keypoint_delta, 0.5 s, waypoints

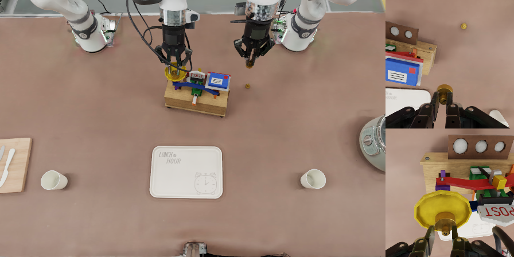R -85 780 504, -6 87 -48, 99 -1 -15, 25. L 189 724 501, 1 97 -25, 100 0 7, 12. Camera 1050, -2 94 33, 100 2 0

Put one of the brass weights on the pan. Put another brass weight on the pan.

R456437496493503511501504506 L482497503488500499511500501
